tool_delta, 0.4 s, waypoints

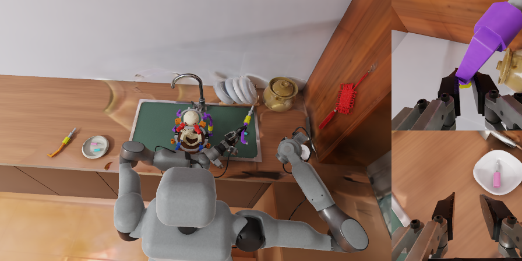R 509 1069 615, 38 78 50, 70 11 -71, 31. L 257 992 668, 75 -33 57, 39 92 2, 12. Camera 1227, 0 84 55, 100 0 0

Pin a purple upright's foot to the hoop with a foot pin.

R481569593483496503499 L501372444501499488489
